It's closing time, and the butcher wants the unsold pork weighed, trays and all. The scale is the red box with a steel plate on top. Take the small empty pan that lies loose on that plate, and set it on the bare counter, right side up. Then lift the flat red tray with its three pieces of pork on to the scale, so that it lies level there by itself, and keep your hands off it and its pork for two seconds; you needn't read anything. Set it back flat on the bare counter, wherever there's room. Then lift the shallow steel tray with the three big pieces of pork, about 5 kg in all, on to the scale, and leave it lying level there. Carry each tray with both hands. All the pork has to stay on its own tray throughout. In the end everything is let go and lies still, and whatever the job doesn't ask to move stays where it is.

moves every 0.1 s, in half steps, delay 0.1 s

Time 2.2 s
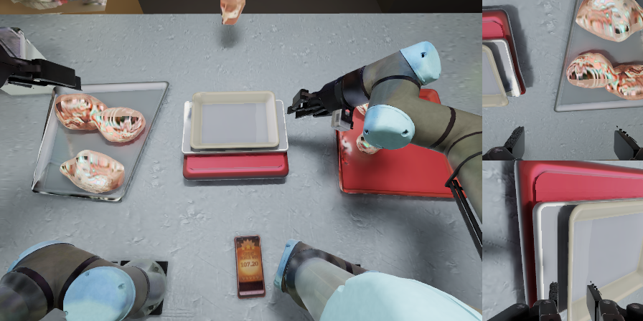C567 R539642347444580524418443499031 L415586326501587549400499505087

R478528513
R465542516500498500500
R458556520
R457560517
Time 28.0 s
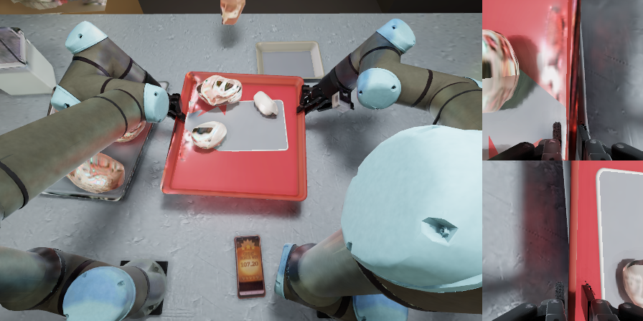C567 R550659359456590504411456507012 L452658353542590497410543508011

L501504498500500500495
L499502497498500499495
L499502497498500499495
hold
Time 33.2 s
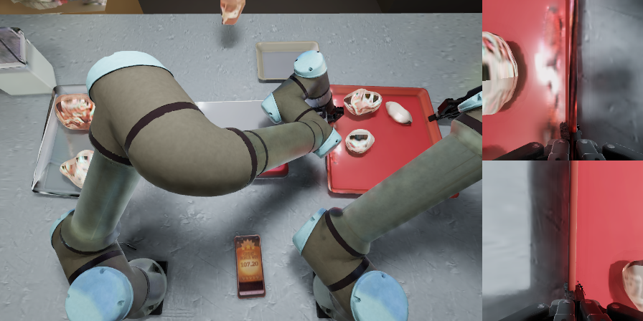C567 R675684366456590504411456506003 L578684359543590497410543508004

R500512500501500498528 L499514497500500500525
R500508500500500500528 L499510497500500500525
R498504499500500500528 L499506497500500500525
R496502500500500500514 L499506497500500500513
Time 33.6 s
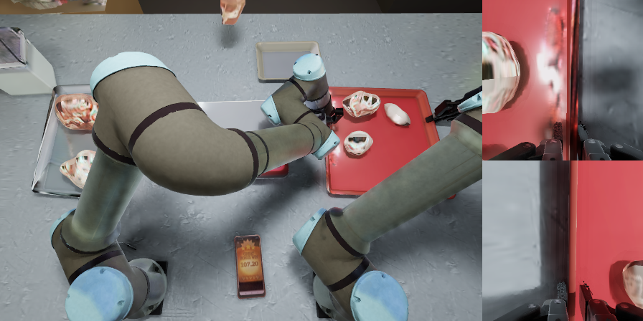C567 R675686366457590505410456506022 L578685360543590497410543509022

R496504500 L499506497
L499506497
L498504499
L498504499
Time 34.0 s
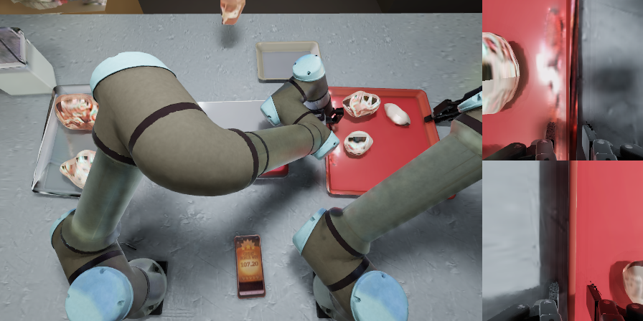C567 R675686366457590505410456506030 L578686359543590497410543509029

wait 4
R507488499 L493486501
R513474499 L488474502
R524442499 L478440502
R529418497 L471414503
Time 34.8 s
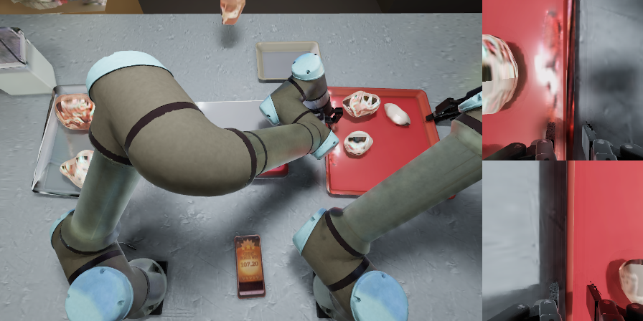C567 R676683366456590505410456506030 L577684359543590497410543509029

R505396498 L459392501
R477392499 L453386498
R423388504500502500500 L419382491500498500500
R390388505 L391382486
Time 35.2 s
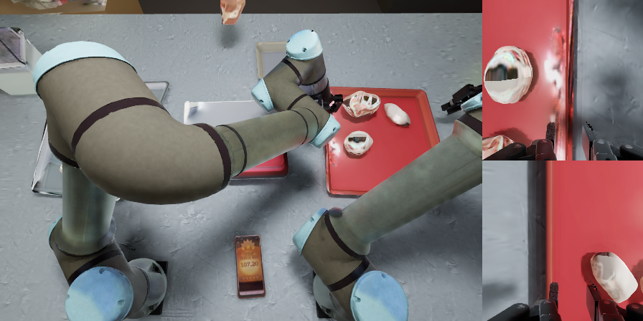C567 R675665366457590505410456506030 L569666359543590497410543508029

R357416507 L358412484500496500500
R348444508500502500500 L350440483501496498500
R338478510 L338474480500494500500
R339490509500504500500 L340484481
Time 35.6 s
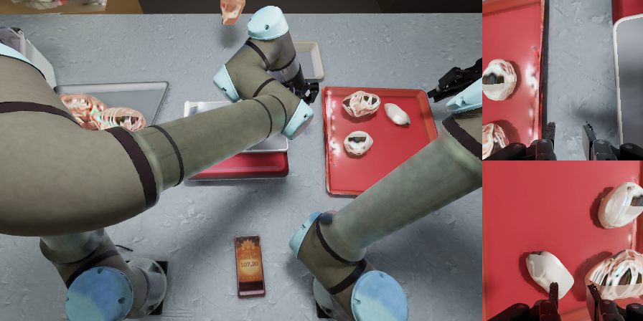C567 R650651367457590505410456508030 L544652356543590498410543506029

R339500509 L340494481500496500500
R339500509 L341494481
R341500509500502500500 L340494481501496498500
R339500509 L340494481
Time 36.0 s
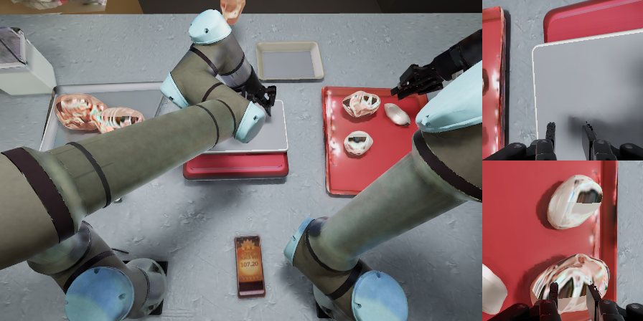C567 R621651369457590506411456509030 L515651352543590499410543504029

R339500509500504500500 L338496480501494498500
R338500510 L340496481
R339502509 L340496481500496500500
R339500509500502500500 L340496481500496500500
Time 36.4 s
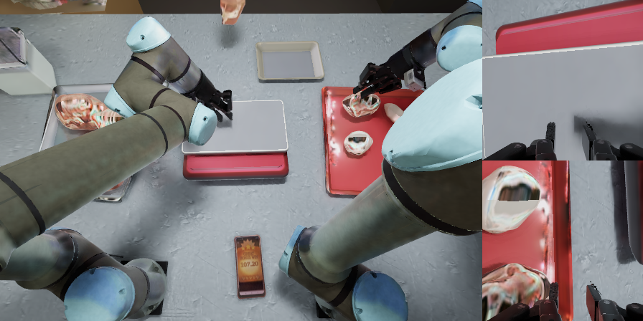C567 R591651371457590507411456511030 L485651349543590500410543502029

R339500509 L340496479
R339500509500504500500 L340496479500496500500
R339502509 L340496479500496500500
R339502509 L340496481
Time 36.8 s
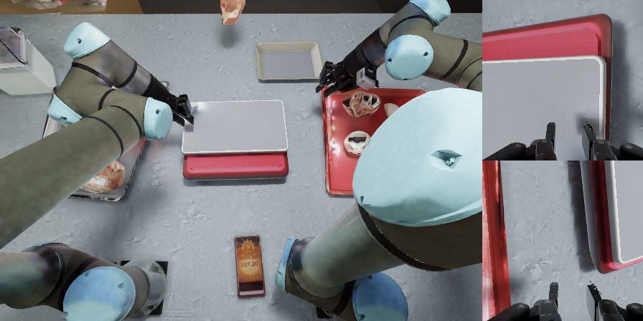C567 R562650372457590508411456512030 L456651345543590501410543500029

R339500509497502501500 L340498481501496498500
R339500509 L340496481
R339504509498504499500 L340496481501496498500
R340502511 L340494481500496500500
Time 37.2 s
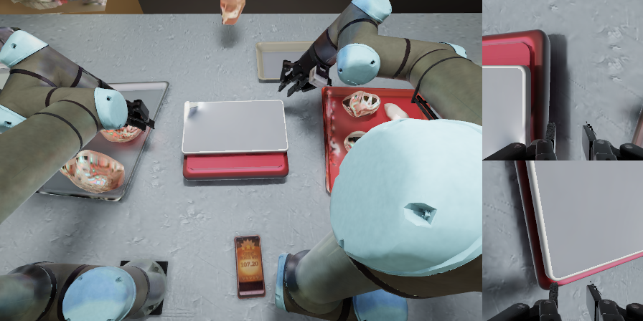C567 R532650374457590507411456514030 L427651341543590502410543498029

R340502511 L340498481
R340502511500502500500 L339496483500496500500
R338504510 L339498483
R339504509 L340498481500494500500
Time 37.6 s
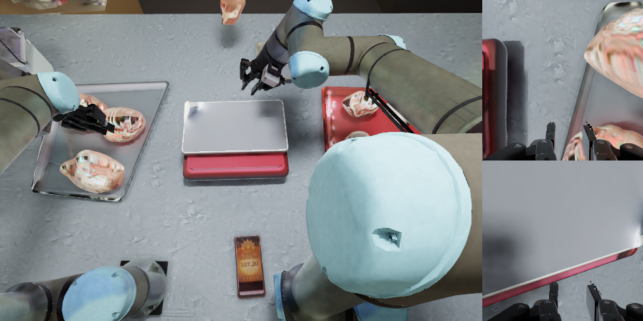C567 R503650375457590508411457515030 L398651338543590502410543495029

R340502511500502500500 L340498481
R340502511 L338498480500496500500
R340502511500504500500 L338498480500496500500
R338504510 L338498480
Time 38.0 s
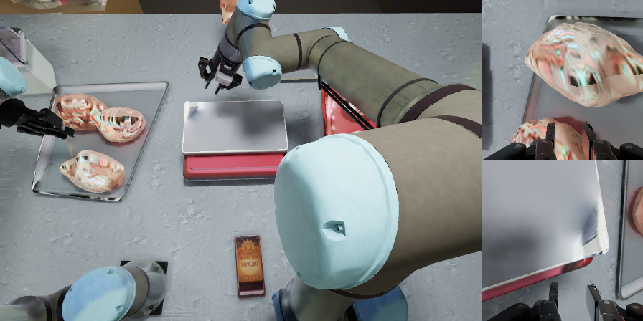C567 R473650377457590509411456516030 L369651334543590503410543493029

R338508510 L340502481500496500500
R338510510498502499500 L340504481
R345536509 L344532480500496500500
R352560509 L350554481
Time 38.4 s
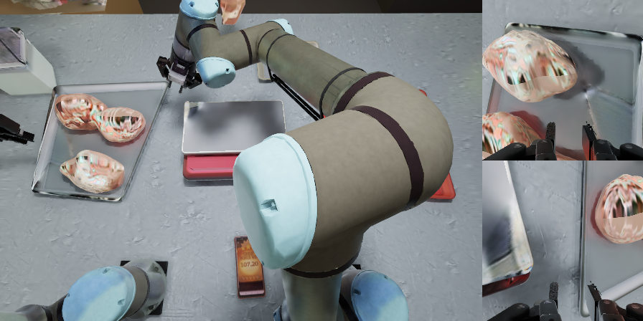C567 R444651379458590509412457517030 L339652331543590504410544491029

R383584507500502500500 L381580484500496500500
R409586506 L408584489
R454564503 L450566495
R475538503 L473542498
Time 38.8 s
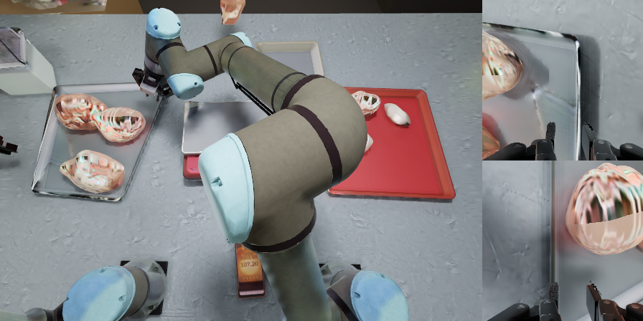C567 R424664380458590510412457518030 L319665328543590505411544489029

R495514502 L494514500
R497510501 L496506499
R499504502
R502506501
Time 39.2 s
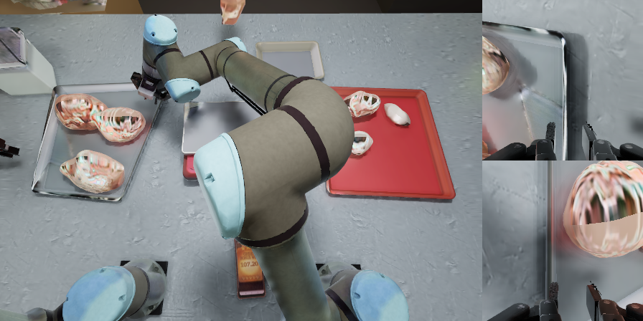C567 R422667380458590510412456518030 L317669328543590505411544490029

R502506501
R502506501
R500504500
hold
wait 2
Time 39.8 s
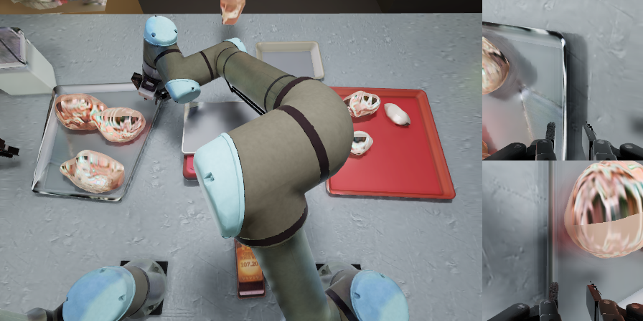C567 R422667380458590510412457519030 L317669328543590505411544489029

hold
R500506500 L504506500
R501512503 L508510501
R501532503 L519528501
R504548501 L528538505
R503564499 L535554505
R503568499 L534560507
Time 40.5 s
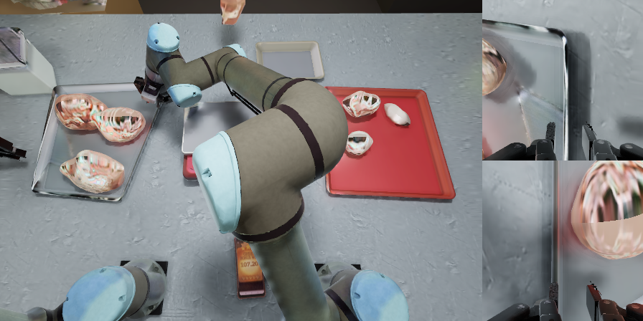C567 R422673380458590510412457518030 L320674328543590505411543489029

R494566500 L530560506
R487556501 L528554505
R486538503 L521538502
R488524502 L516528502
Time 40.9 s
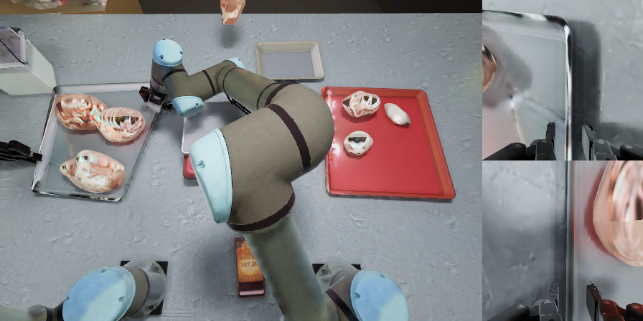C567 R421684381458590510412457519030 L325683329543590505410543490029

R495510502500500500490 L508514501500498500490
R496506500500500500490 L508510501500498500490
R497502501500500500471 L504504500500500500471
R498502499500500500480 L504502501500500500480
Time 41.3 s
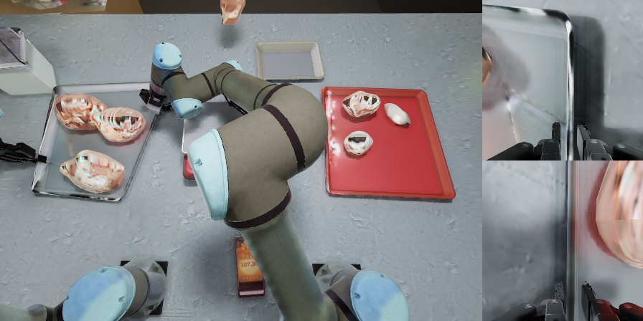C567 R420687381458590510412457519020 L326686329543590505411543489019

R498500499500500500481 L501500503500500500482
L499502502500500500495
L499500502500500500495
L501500503500502500495
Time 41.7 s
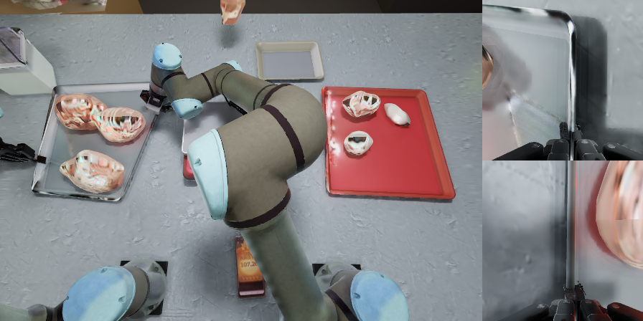C567 R420687381458590510412457519004 L327686329543590505411543489005

L502502501
L502502501
L502502501
L502500501
R500496500 L499498502
R500492500 L500494500
R501480498 L502482501
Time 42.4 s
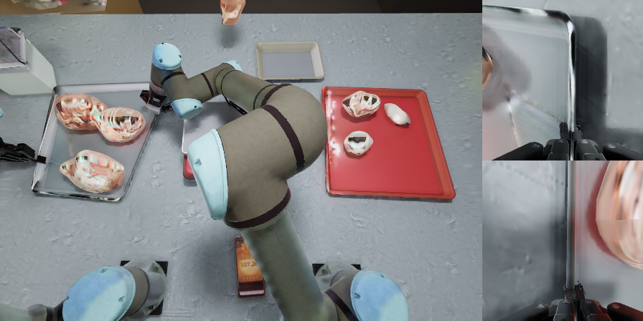C567 R420687381458590510412457519004 L326686329543590505411543489005

R503468499 L503470499
R502460501 L502460501
R501452503 L501456503
R502452501 L504458500
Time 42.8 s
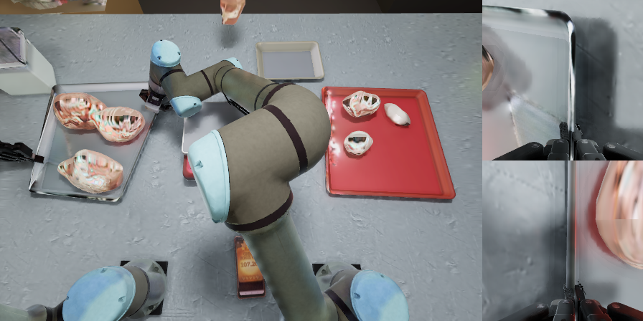C567 R420684380459591508411458519004 L327683328544590504411544489005

R504452500 L507458499
R504460501 L506466500
R504468501 L506476500
R500478504 L504486501
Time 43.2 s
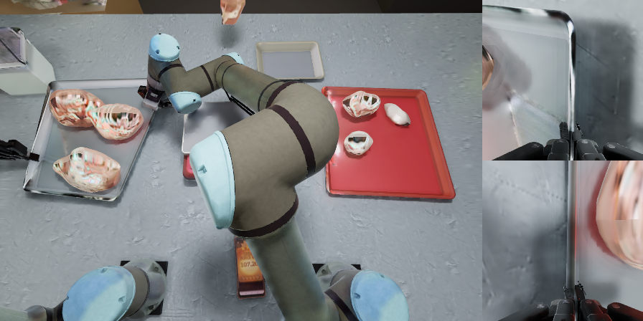C567 R421679379459591508411458519004 L328678327543590504411544489005

R498480506 L501488503
R497484507 L501490503
R497484507 L501490503
R497484507 L500490504
R497482507 L500492504
R498484506 L500492504
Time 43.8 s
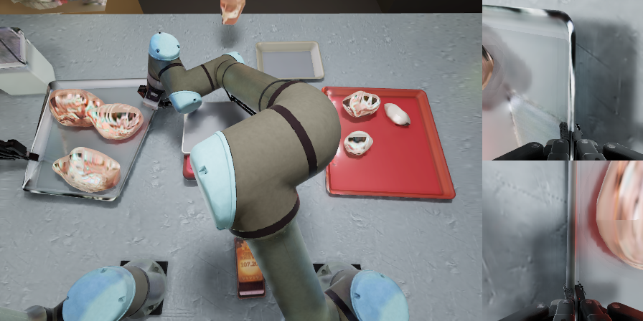C567 R421678379459591509411458519004 L328677327543590504411544489005

R499488504 L501492503
R499496502 L501492503
L500492504
L499492504
